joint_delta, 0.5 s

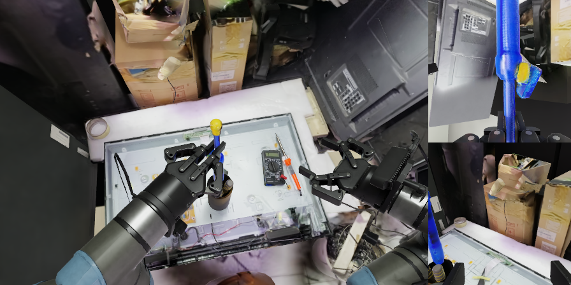R joints -74 -75 -136 8 111 -9, 488 -205 373, 74 57 -35, 61 -79 0, 87. L joints -85 -83 -125 9 38 -167, 511 2 446, 65 -72 -22, 74 67 -3, 11. Camera 307 44 921, 41 -7 -91, -18 -98 0

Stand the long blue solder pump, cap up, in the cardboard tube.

R500500500500500500501 L500471468560500500489
